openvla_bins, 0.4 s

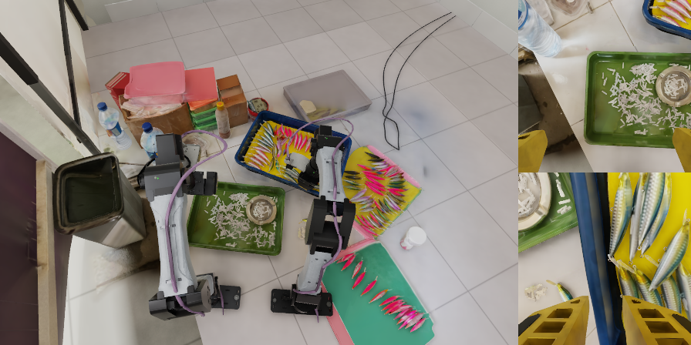R 168 30 975, -15 43 89, 49 -75 44, 26. L -190 26 775, 0 5 100, 100 6 0, 94. Camera 994, 1 -50 -87

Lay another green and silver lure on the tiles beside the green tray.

129 97 147 127 148 154 70 128 128 128 128 128 128 255
